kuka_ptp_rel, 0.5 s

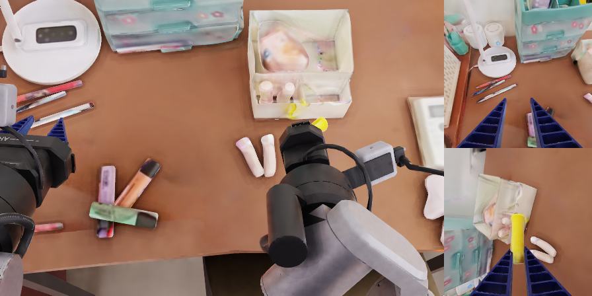R joints -19 -19 40 -124 19 91 37, 409 -126 133, 71 -18 -68, -71 -19 -68, 17. L joints -8 16 2 -138 17 82 85, 438 207 224, 80 -15 -58, -19 -98 0, 37. Camera 141 16 873, 34 -4 -94, -11 -99 0

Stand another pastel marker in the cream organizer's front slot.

R: PTP_REL {A1 3.51, A2 9.76, A3 -21.17, A4 5.03, A5 -9.35, A6 -13.00, A7 31.94}
R: GRIP(3.1)
L: GRIP(35.8)
